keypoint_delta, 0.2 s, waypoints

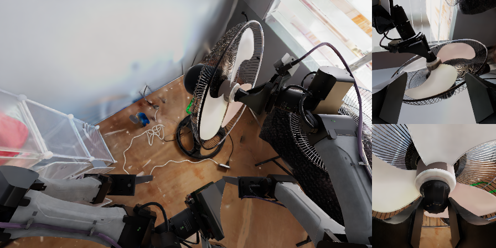R 185 500 232, -77 33 54, 63 28 73, 35. L 73 484 -40, 87 18 46, -14 98 -12, 87. Camera 726, -1 96 27, 100 2 0

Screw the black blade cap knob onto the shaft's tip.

R500503501521509526477499469 L500500500500500500501500500
